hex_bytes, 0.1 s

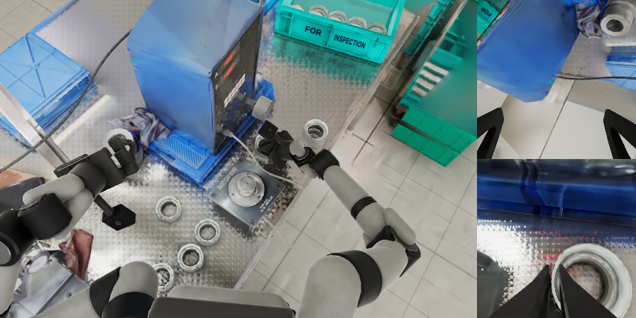R 76 1077 562, -67 64 37, 48 -1 88, 9. L -235 669 336, 10 62 78, -88 42 -22, 89. Camera 1115, 1 90 44, 100 -1 0

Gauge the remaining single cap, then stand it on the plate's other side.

8027F37F380380880299D800800800800800800039
